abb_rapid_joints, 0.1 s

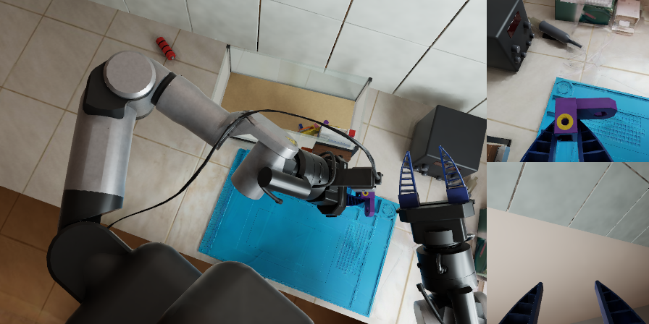R joints -46 -78 60 -108 -64 -39 66, 489 -103 358, 62 74 25, -56 64 -52, 49. L joints -88 57 -81 -119 52 38 42, 414 -69 187, 41 -64 -65, -83 -56 3, 17. Camera 127 12 1055, 21 17 -96, 64 -77 0
T_ROB_R: MoveAbsJ [-46.3,-77.6,59.5,-107.8,-64.4,-38.5,66.3], vmax, fine, tool0;
T_ROB_R: g_MoveTo 48.7;
T_ROB_L: MoveAbsJ [-88.4,56.8,-81.0,-118.7,52.1,37.9,42.3], vmax, fine, tool0;
T_ROB_L: g_MoveTo 17.3;

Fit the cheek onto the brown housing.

T_ROB_R: MoveAbsJ [-44.9,-76.4,64.0,-100.3,-53.5,-45.6,58.7], vmax, fine, tool0;
T_ROB_R: g_MoveTo 47.7;
T_ROB_L: g_MoveTo 0.0;
